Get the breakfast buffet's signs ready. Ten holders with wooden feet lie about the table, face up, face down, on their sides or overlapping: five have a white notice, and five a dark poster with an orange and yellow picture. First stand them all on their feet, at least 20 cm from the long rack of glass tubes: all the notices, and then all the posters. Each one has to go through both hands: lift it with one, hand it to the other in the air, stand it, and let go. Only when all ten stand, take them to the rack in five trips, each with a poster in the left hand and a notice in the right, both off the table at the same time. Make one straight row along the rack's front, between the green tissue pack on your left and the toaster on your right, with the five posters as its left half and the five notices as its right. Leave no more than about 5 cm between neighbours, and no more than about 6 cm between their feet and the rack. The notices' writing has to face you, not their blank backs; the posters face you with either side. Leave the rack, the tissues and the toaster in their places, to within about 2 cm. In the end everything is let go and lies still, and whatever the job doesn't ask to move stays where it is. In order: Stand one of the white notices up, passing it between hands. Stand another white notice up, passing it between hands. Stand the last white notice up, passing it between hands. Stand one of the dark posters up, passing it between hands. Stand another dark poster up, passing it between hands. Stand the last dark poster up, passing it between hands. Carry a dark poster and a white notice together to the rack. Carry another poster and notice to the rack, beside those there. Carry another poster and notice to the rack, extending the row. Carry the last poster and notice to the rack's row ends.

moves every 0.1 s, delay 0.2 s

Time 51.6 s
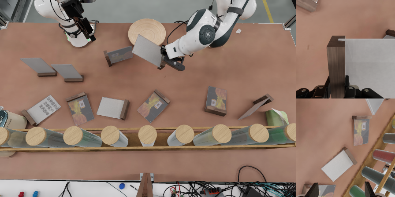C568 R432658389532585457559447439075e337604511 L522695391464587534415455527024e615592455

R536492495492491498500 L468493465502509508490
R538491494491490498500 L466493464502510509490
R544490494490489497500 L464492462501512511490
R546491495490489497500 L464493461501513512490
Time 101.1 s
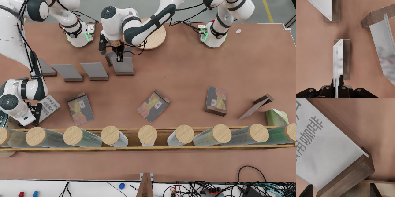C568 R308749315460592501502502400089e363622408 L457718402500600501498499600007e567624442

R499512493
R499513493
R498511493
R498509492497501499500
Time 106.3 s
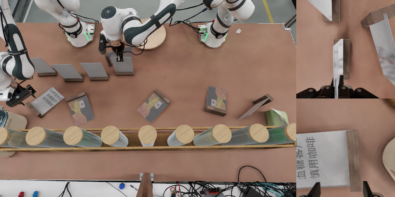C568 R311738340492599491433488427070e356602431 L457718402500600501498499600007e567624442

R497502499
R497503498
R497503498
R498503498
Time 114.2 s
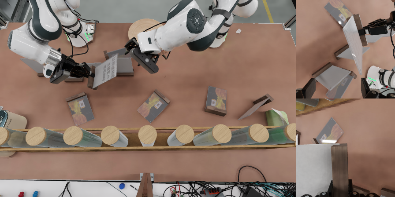C568 R426692359562579496421561496024e366589468 L480656362440578518430438535076e601601438

R532488496502512495490 L509491491506490504500
R531488495502512494490 L508491492506490504500
R529488495502511495490 L507492493506491504500
R521488494501510497490 L506493495505493504500
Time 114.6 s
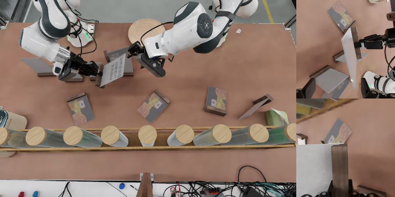C568 R436692361565576494424565502024e367589469 L483655357436575516429435527076e603600438

R517488492501509497490 L505493496505494504500
R515488492501509497490 L504493497504494503500
R514488492501508497490 L504493497504495503500
R513489492501508498490 L504493498504495503500
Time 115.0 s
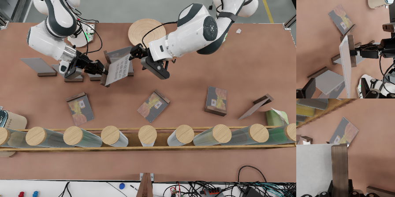C568 R443692362568573492427568507024e368589469 L485655355434574515429433522076e603600438

R513489492501508498490 L504493498504495503500
R513488491501508498490 L504493498504495503500
R513488491501507498490 L503493498504495503500
R511489491501507498490 L503493499504495503500
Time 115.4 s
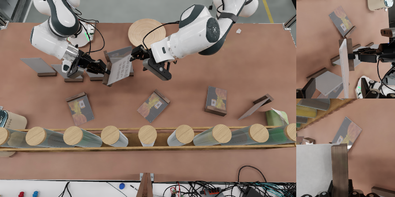C568 R446692363569572491429569509024e368589469 L485654353433573514430432519076e604600438

R508489490501506499490 L502493500504496502500
R506490489500506499490 L501494502503496502500
R504490489500506499490 L501494502503497502500
R504490489500506499490 L501494502503497502500
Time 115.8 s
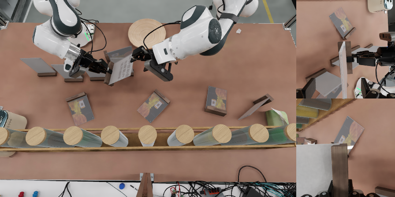C568 R448691363570571490430570510024e368589469 L486654352432572514430431517076e604600438

R504490489500505500490 L501493503503497502500
R504489489500505500490 L501494502502498502500
R504489491500504500490 L501496502
R503490493
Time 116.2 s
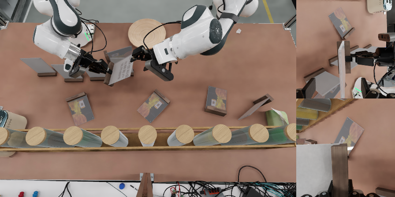C568 R448691363569571489430570512024e368589470 L486653353431571514430430515076e604600439

R502494495
R500498496
R498501498
R498503499
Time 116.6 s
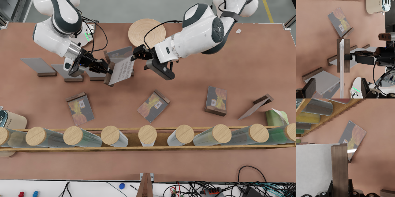C568 R449688361569571486431571514024e368589470 L486652353430571514431429514076e605599440

R498503500
R499503500
R500503501
R500503501
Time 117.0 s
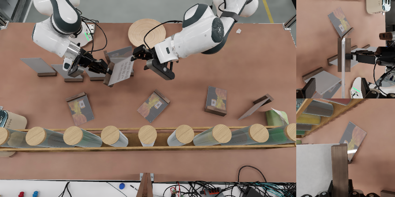C568 R449688361569571486431571514024e368589470 L487653353430571514431429514076e605599440

R500503501
R499503500
R499503500
R499503500
R500502500
R500502500
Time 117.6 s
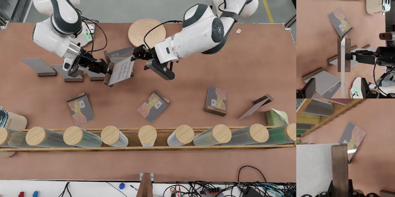C568 R449688361569571486430570513024e368589470 L487653353430571514431429514076e605599440

R500502500 L489509502500500499492
L478518504500500499492
L468526507499500499485
L461533509499500499493
L470526507500500498460
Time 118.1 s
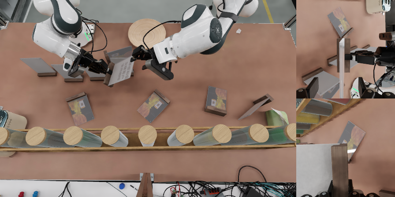C568 R449689361569571486430570514024e368589470 L484654354430571514431429514067e604599439

L482517504500500498460
L493506499500500498460
L499499497500499499460
L500497496500499499472
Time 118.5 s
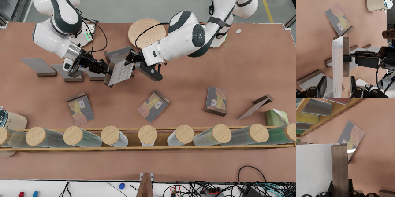C568 R449689361569571486430570514024e368589470 L476662357431571514431429514035e600602437

L500498497500499499484
L500499498500500499493
L500500498500500498493
L500500498500500498493
